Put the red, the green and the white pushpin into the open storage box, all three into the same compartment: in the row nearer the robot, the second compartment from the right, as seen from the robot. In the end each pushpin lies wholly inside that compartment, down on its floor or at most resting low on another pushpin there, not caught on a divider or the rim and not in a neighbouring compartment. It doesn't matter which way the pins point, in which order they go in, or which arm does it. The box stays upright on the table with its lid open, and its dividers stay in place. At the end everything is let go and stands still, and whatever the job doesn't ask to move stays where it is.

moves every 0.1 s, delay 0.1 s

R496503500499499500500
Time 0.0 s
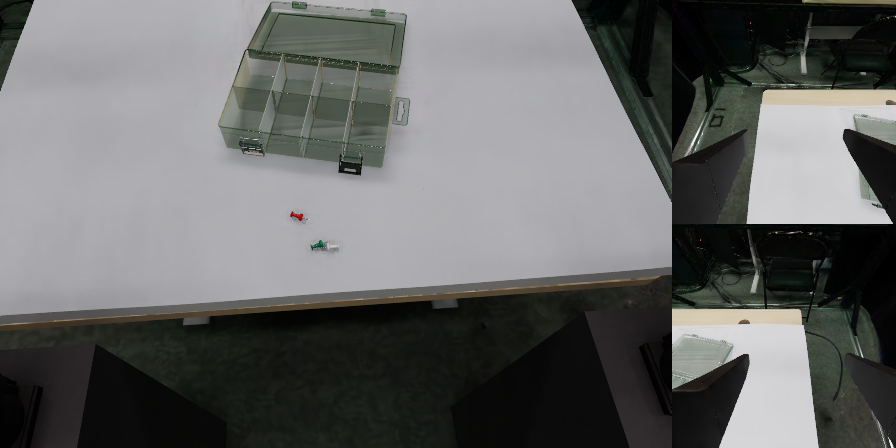C561 R575548362497565576600500504087 L420542354497561579600500504086

R485510501496495499500
R467520501491489498500
R452530498487483496500
R439538491484479494500
R431544483482475492500
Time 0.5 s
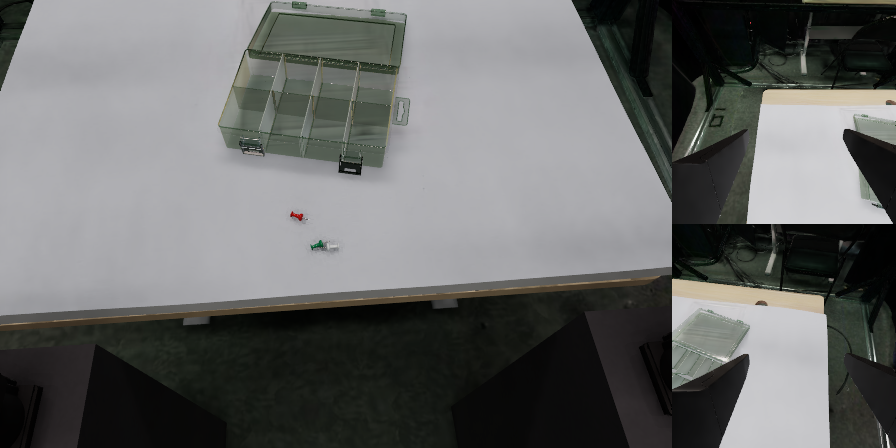C561 R560557361487575565597497522087 L420542354497561579600500504086

R426548473481473490500
R425550461481471489500
R429550450481470487500
R437548442483469485500
R448544439485470484500
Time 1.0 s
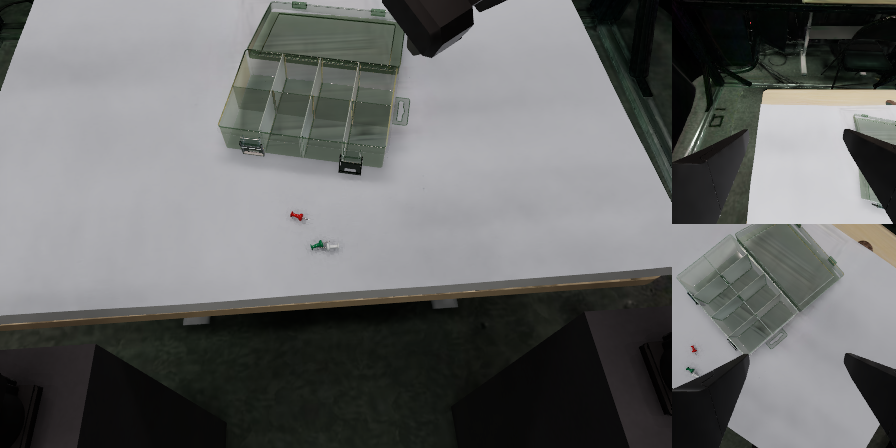C561 R526581341482594528574495567087 L420542354497561579600500504086

R459540439487473484500
R470533443489477485500
R479526451492480488500
R487519463494485491500
R493511478497491494500
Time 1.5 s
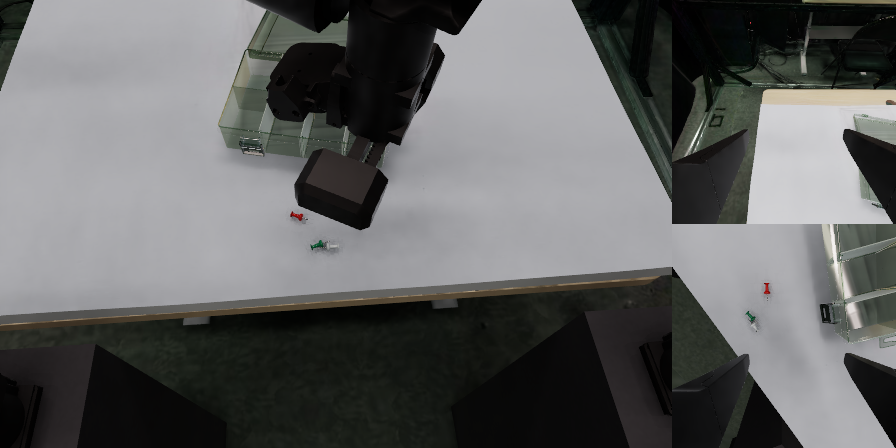C561 R511597314500600504538496592087 L420542354497561579600500504086

R497504492499497498500
hold
hold
hold
hold
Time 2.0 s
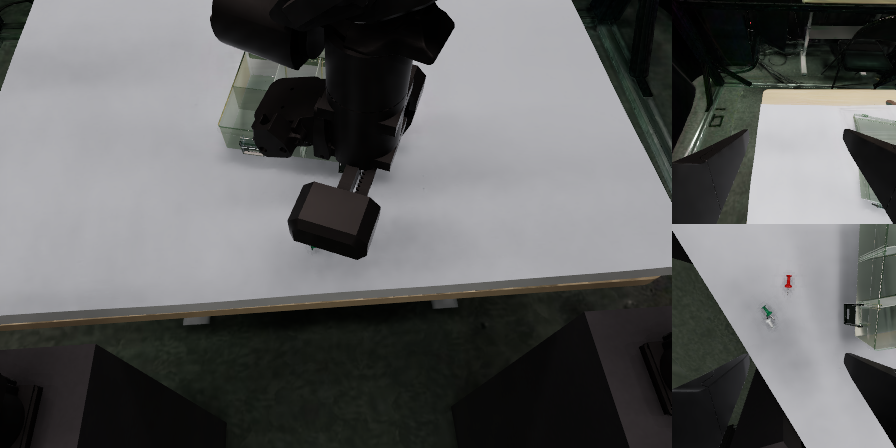C561 R510599310503600502533497594087 L420542354497561579600500504086

hold
R489503503500501500500
R466512509500504500500
R450522513500506500500
R457522511500505500500
R480512505
R496503501
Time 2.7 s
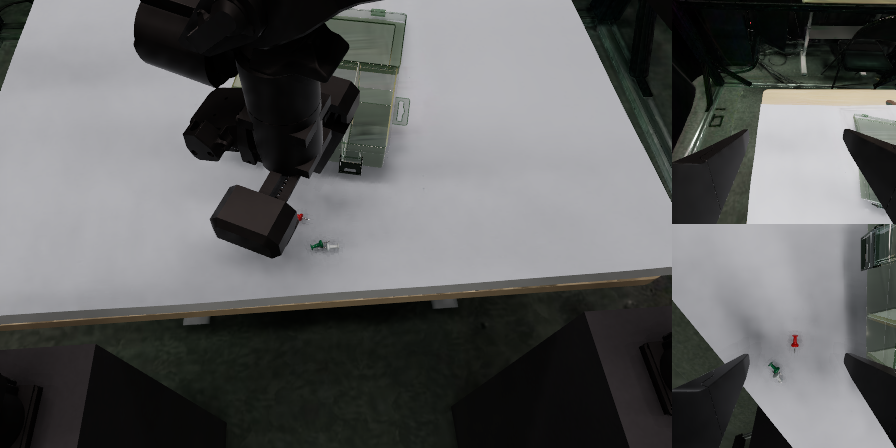C561 R494607314503600502539497592087 L420542354497561579600500504086

hold
hold
hold
R500502501500500500460
R500503501500500500460
R501505500500500500460
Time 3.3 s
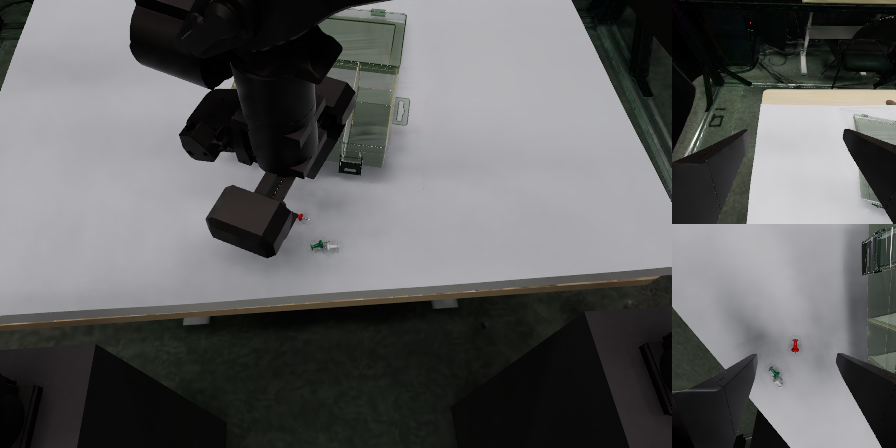C561 R493607314503600502540497592061 L420542354497561579600500504086

R501506499500500500470
R500506499500499500491
R500506501
R500506500
R501507500
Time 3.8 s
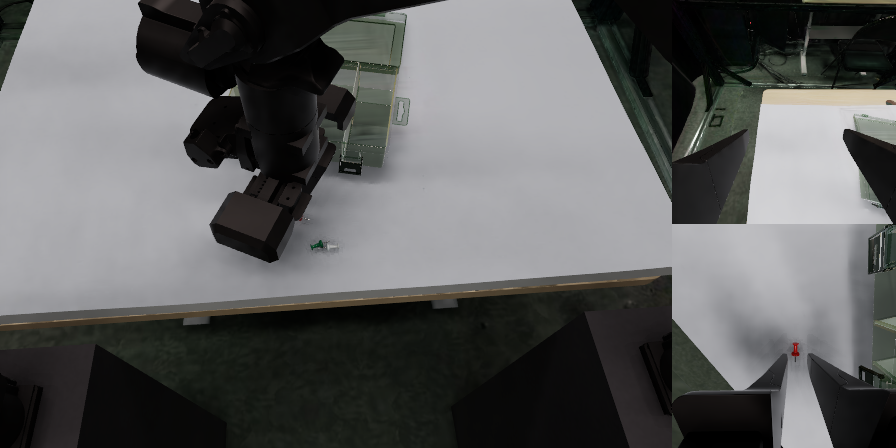C561 R493610314503600503539497592018 L420542354497561579600500504086

R500508500
R500510500
R500509500
R500506500
R500503500500500500481
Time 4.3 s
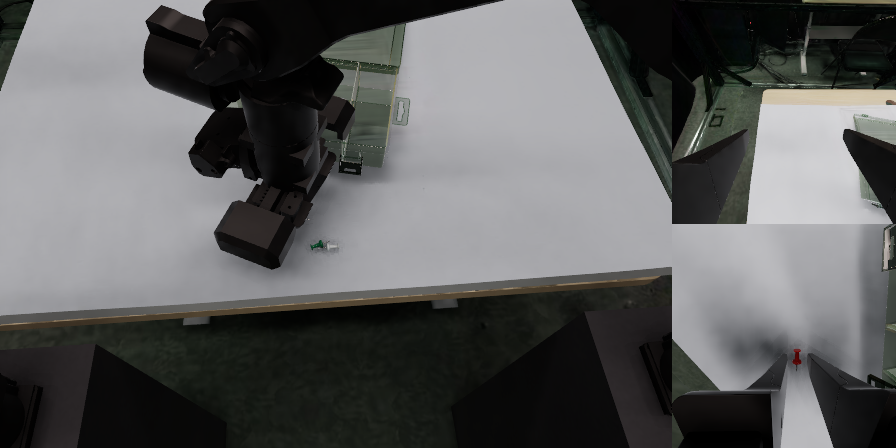C561 R493613314503600503539497592018 L420542354497561579600500504086

R500502500500500500481
R501501500499500500494
R501501499499500500495
R501501499500500500495
R500501499500500499495
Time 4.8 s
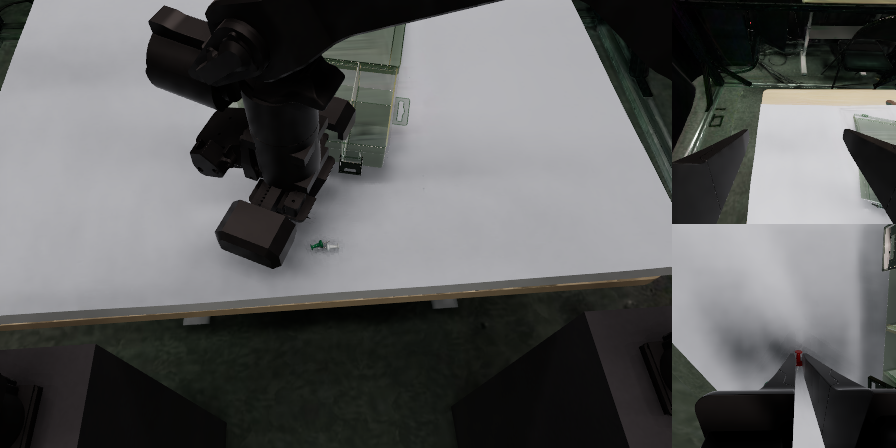C561 R494614315503600502539497592005 L420542354497561579600500504086

R501495500
R500489500
R500485500
R499484500
R500490500
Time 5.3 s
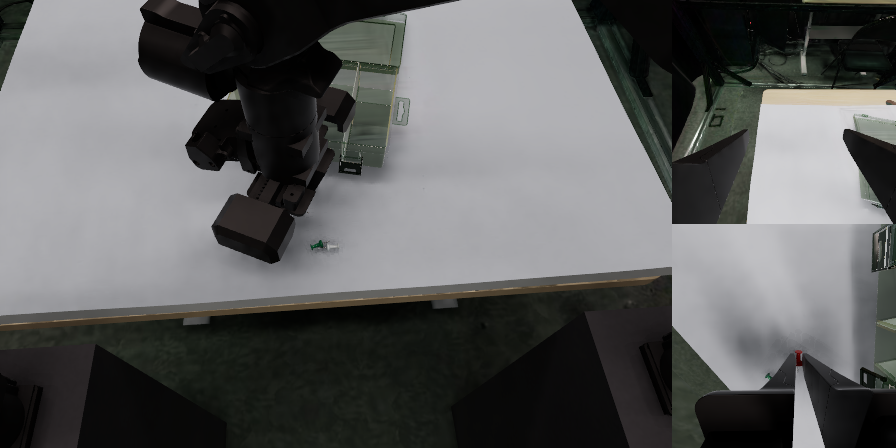C561 R494610314504600502539496592005 L420542354497561579600500504086

R500489500
R500487499
R500484500
R500484500
R499490500
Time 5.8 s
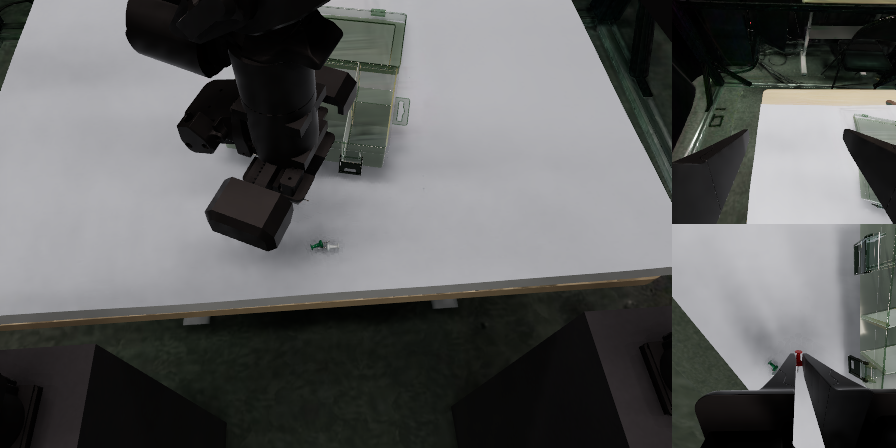C561 R494604314504600502539496592005 L420542354497561579600500504086

R499496500
hold
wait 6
R501499506500498500495
R504498523501494500495
R510497543501491501495
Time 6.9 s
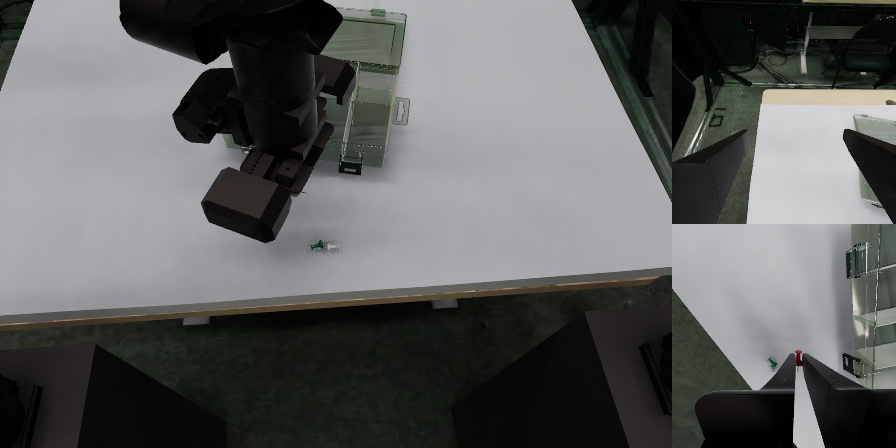C561 R494602316503600502537496593005 L420542354497561579600500504086

R516497555500488500495
R521498557500487500495
R521499550500489499495
R516499532500492499495
R507499513500497500495
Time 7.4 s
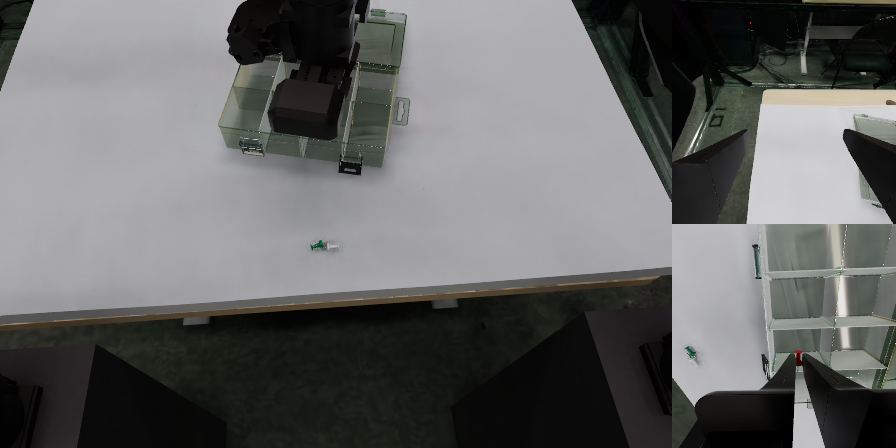C561 R502601342503600502519497598005 L420542354497561579600500504086

R501500502
hold
hold
hold
R500505498
R500510498
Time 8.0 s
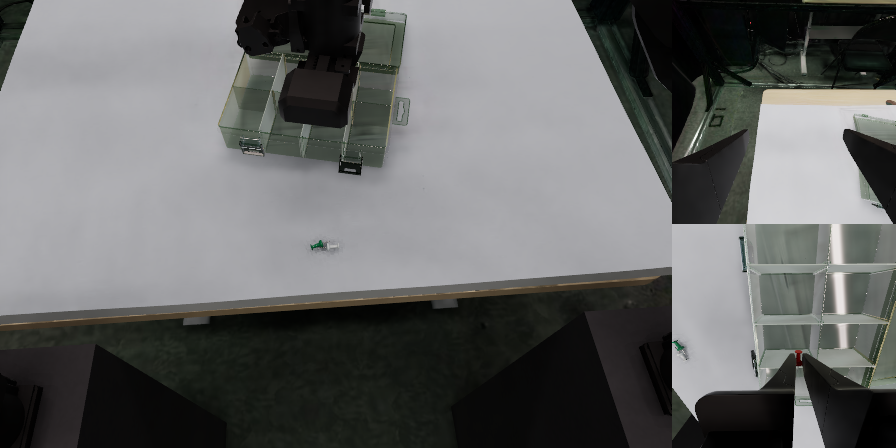C561 R503601343503600502518497598005 L420542354497561579600500504086

R499514498
R499514500
R500515500
R500515500
R500512501
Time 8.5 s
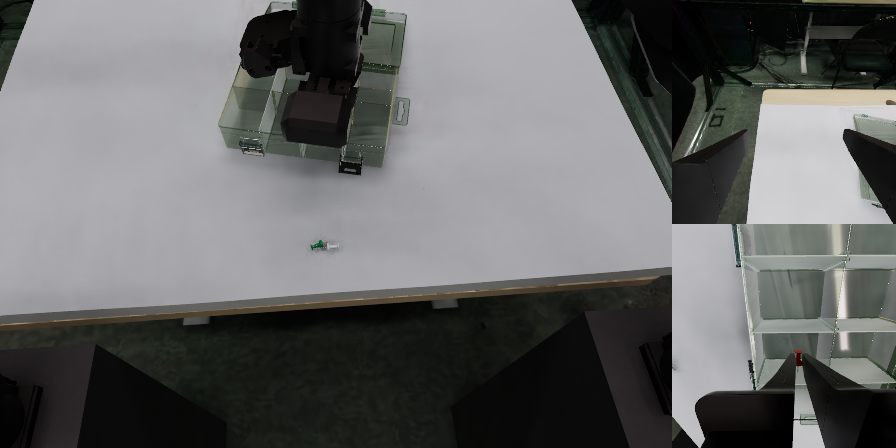C561 R503608343503600502518497598005 L420542354497561579600500504086

R500509500
R500507500
R500504499500500500514
R500502500500500500510
R500500500500500500509
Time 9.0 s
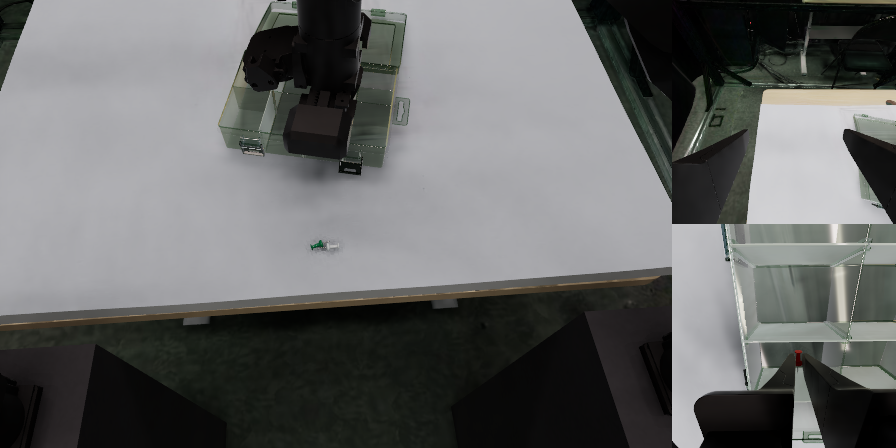C561 R503611343503600502518497598013 L420542354497561579600500504086

R500500499500500500495
hold
hold
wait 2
R500494500
R500488500
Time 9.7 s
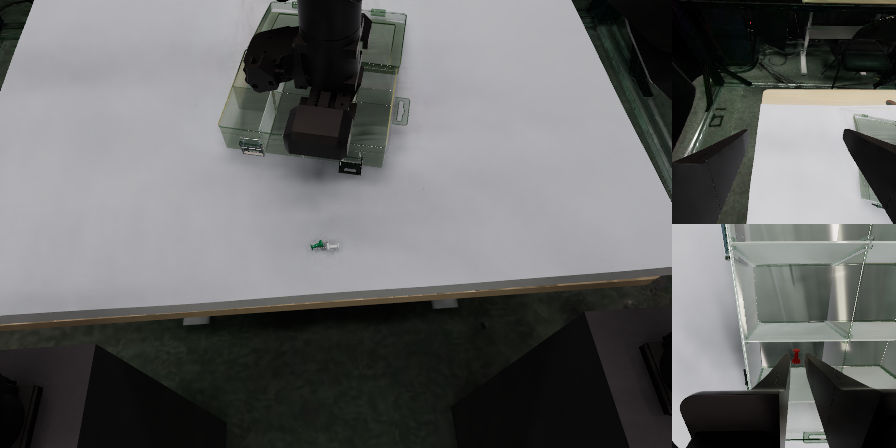C561 R503611343503600502518497598014 L420542354497561579600500504086

R500487500
R500487500
R500486500
R500486500
R500487500500500500506
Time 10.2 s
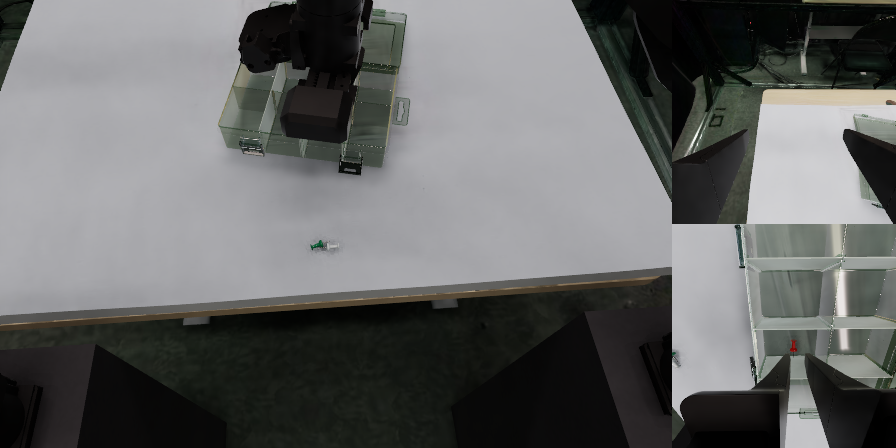C561 R503605343503600502518497598014 L420542354497561579600500504086

R500486500500500500506
R500491500
R500496500
hold
hold
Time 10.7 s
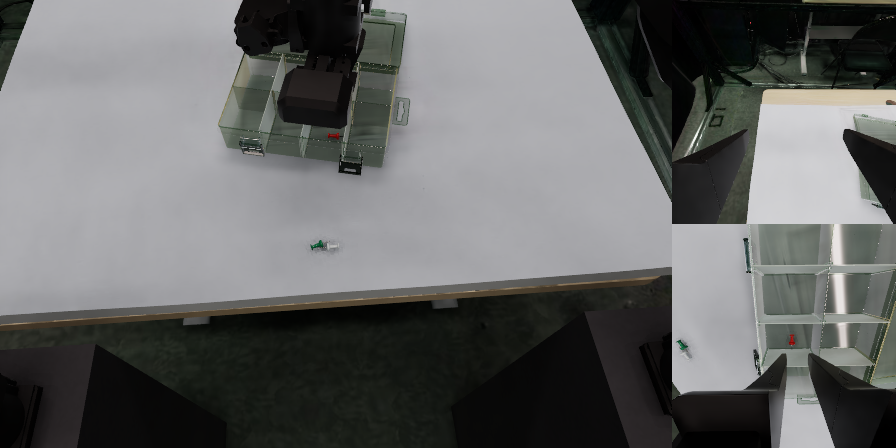C561 R503600343503600502518497598020 L420542354497561579600500504086

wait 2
R499501495500499500500
R496503481500495500500
R493506464500491500500
R492510449500487500500
R496512441500485500500
R502513440500484500500
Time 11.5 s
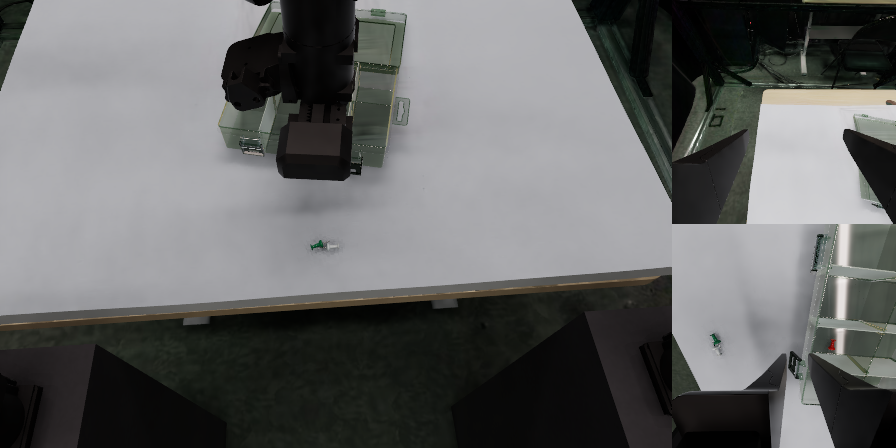C561 R501603327502600503505497600020 L420542354497561579600500504086

R506513445500485500500
R508511457500488500500
R507507473500493500500
R504503489
R501500498
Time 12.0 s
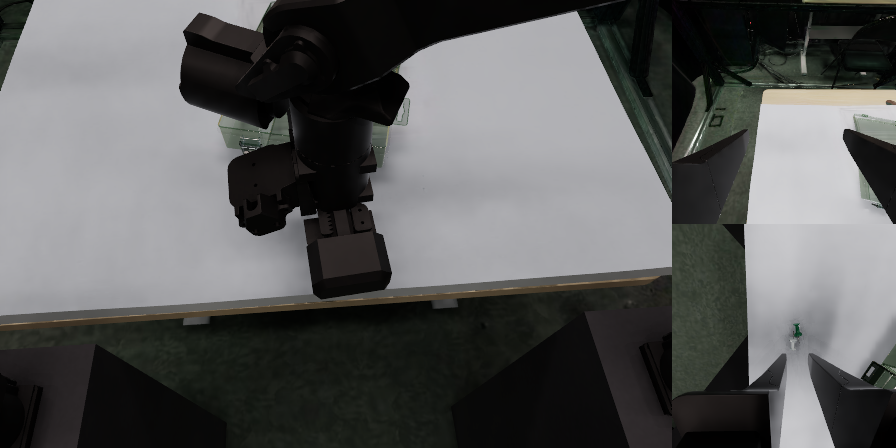C561 R504607307502600503485497599020 L420542354497561579600500504086

hold
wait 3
R500506500
R500511501500502500500
R501513501
R501511501
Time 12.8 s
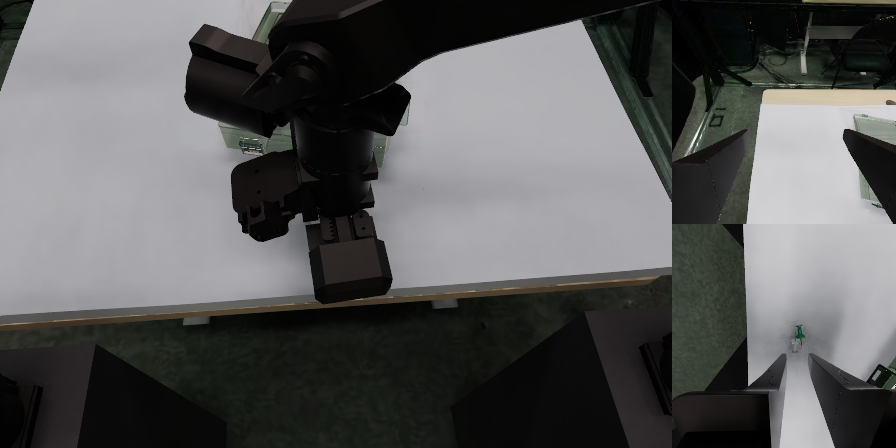C561 R504610307501600503486497599020 L420542354497561579600500504086

R500510500
R500506500
R500504500
R500504500
R500503500500500500480
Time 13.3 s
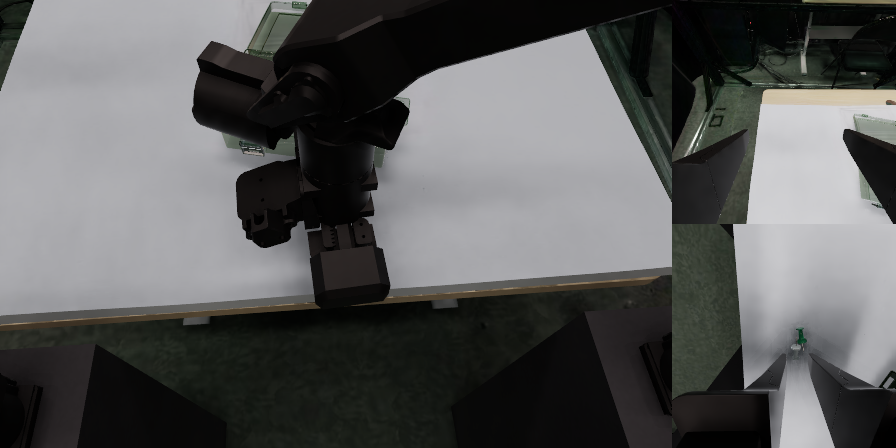C561 R504613307501600503487497599020 L420542354497561579600500504086

R500501500500500500480
R500500501500500500494
hold
hold
hold
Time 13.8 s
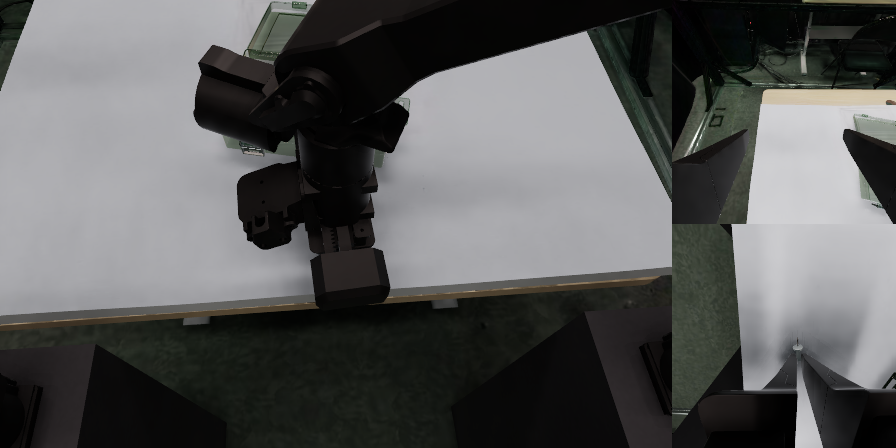C561 R504614307501600503487497599003 L420542354497561579600500504086

R500494500
R500488500
R500485500
R499484500
R500485500
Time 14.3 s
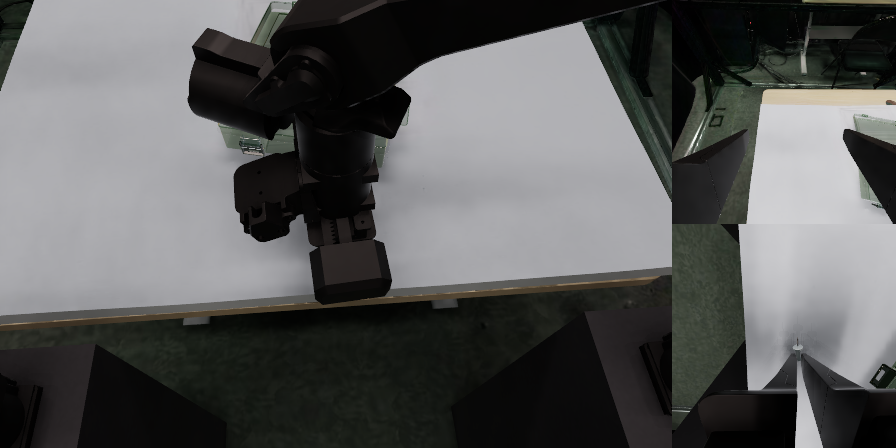C561 R504609307502600503487497599003 L420542354497561579600500504086

R500489500
R500495500
hold
hold
hold
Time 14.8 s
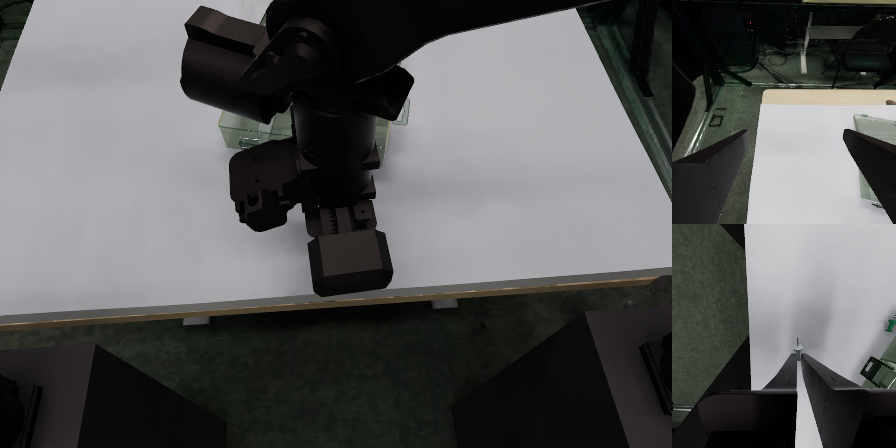C561 R504606307502600503487497599003 L420542354497561579600500504086

R499498504500501500497
R495496517500504500497
R492492533500509500497
R492491546500513500497
R495491553500514500497
R498492555500514500497
